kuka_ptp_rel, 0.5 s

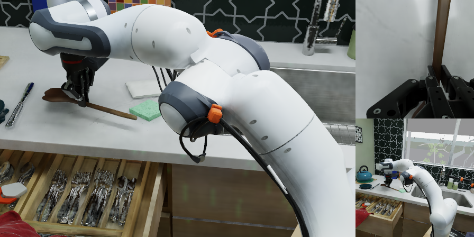R joints 0 47 -17 -57 14 102 -28, 752 -132 302, -2 -1 -100, -20 98 0, 15. Camera -19 553 1002, 44 -66 -61, -83 -56 0

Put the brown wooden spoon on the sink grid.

PTP_REL {A1 0.03, A2 -0.54, A3 -0.12, A4 -0.94, A5 0.01, A6 0.37, A7 -0.27}
GRIP(0.0)
